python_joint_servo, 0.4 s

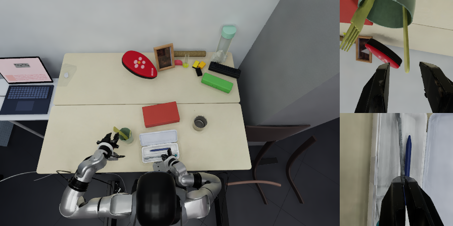R joints -28 -35 63 -49 -57 62 65, 206 -5 51, 41 48 -77, 80 22 56, 2. L joints 4 83 26 -31 59 -39 -37, 289 225 173, 80 -11 -59, -1 98 -20, 33. Camera 73 -30 1009, 36 -1 -93, 1 -100 1
right.servo_j([-0.495, -0.607, 1.104, -0.853, -0.987, 1.086, 1.138])
right.gripper.move(0.002)
left.servo_j([0.068, 1.454, 0.455, -0.546, 1.033, -0.674, -0.650])
left.gripper.move(0.033)

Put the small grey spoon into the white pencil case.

right.servo_j([-0.432, -0.619, 1.068, -0.780, -0.898, 0.977, 1.010])
right.gripper.move(0.015)
left.gripper.move(0.034)
